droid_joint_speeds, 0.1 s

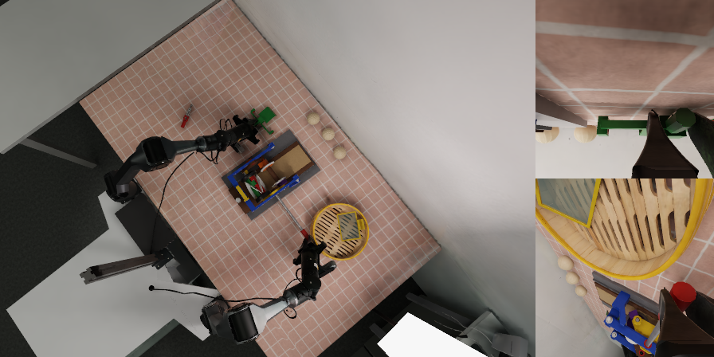R joints -18 109 -69 54 48 31, 436 -310 91, 47 47 -75, -86 4 -51, 18. L joints -16 132 -88 75 14 93, 572 184 16, 74 2 -67, -2 100 0, 30. Camera 341 -178 1400, 9 11 -99, 78 -63 0

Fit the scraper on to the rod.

[0.00, 0.00, 0.00, 0.00, 0.00, 0.00, 1.00, 0.01, 0.00, 0.01, 0.01, 0.00, -0.01, 0.69]
